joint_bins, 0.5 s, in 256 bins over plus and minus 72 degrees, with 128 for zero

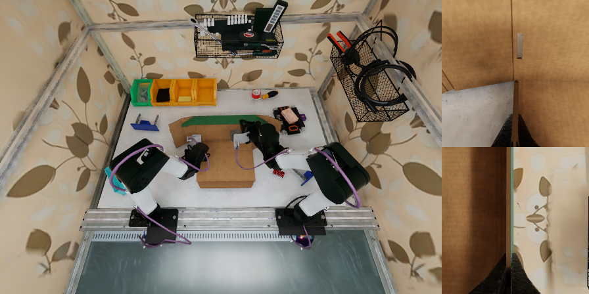R joints 31 93 34 49 1 -84, 384 -75 173, 85 50 -18, 20 0 98, 3. L joints -41 103 30 30 -33 -27, 337 143 24, 82 3 -58, 3 -100 -2, 3. Camera -114 -4 840, 49 3 -87, 0 -100 -4

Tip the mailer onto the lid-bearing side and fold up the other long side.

131 134 119 152 131 123 0 128 128 128 128 128 128 0
